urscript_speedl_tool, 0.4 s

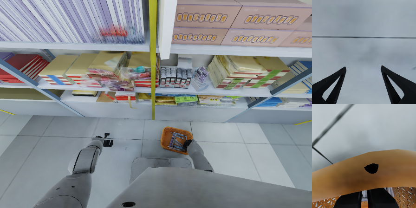R 337 1128 138, 0 100 0, -59 0 -81, 8. L -513 1103 156, 0 100 0, 100 0 -1, 89. Base. Camera 1153, 1 85 53, 100 -1 0

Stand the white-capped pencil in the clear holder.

speedl(in_tool([-0.004, 0.000, -0.004, 0.00, 0.00, 0.00]), a=5) # right
rq_move(251) # right
speedl(in_tool([0.000, 0.000, 0.000, 0.00, 0.00, 0.00]), a=5) # left
rq_move(3) # left
set_base([0.000, 0.000, 0.000])
